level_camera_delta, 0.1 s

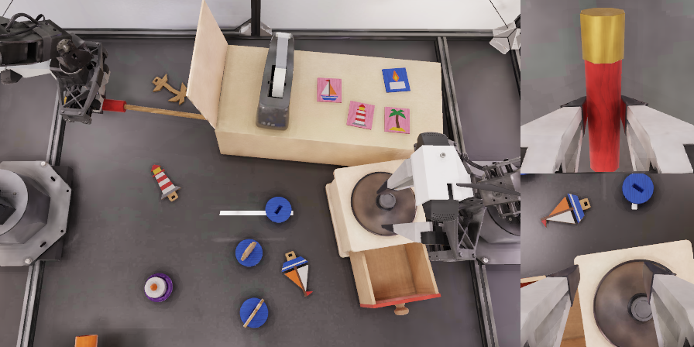R 194 544 121, -57 82 0, -1 -1 100, 44. L -315 725 373, -4 100 0, 9 1 100, 22. Camera 795, 1 95 30, 100 -1 0

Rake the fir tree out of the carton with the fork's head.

R500500500500500500499 L502508497499501500478
